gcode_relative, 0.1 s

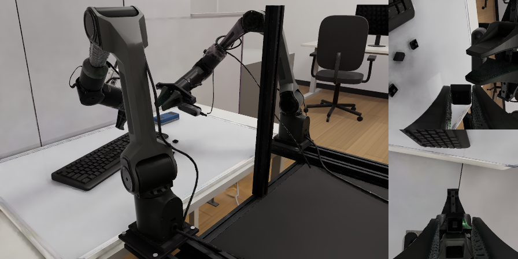R 318 -27 171, 1 93 -37, -98 -6 -16, 24. L 314 46 181, 11 -89 -44, -14 -45 88, 15. Camera -427 667 480, 61 -70 -36, -75 -66 0

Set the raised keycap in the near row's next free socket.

T1 G91 G1 X0.0 Y0.0 Z0.0 A0.0 B-1.9 C0.8 S30.6
T2 G91 G1 X1.4 Y10.0 Z-1.2 A2.8 B1.0 C0.9 S8.5
